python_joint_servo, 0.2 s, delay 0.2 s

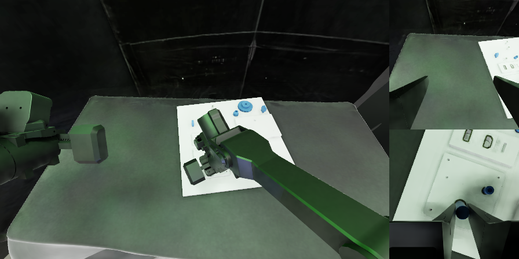R joints 29 112 82 -39 0 1, 387 -31 53, 30 17 -94, 48 -87 0, 13. L joints 1 70 74 -45 0 -1, 350 252 267, 74 1 -67, 2 -100 1, 86. Camera 175 -7 540, 57 6 -82, 5 -100 -4
right.servo_j([0.514, 1.959, 1.432, -0.686, 0.000, 0.010])
right.gripper.move(0.013)
left.servo_j([0.011, 1.222, 1.283, -0.789, -0.001, -0.012])
left.gripper.move(0.086)

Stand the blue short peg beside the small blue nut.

right.servo_j([0.510, 1.993, 1.474, -0.724, -0.005, 0.006])
right.gripper.move(0.000)
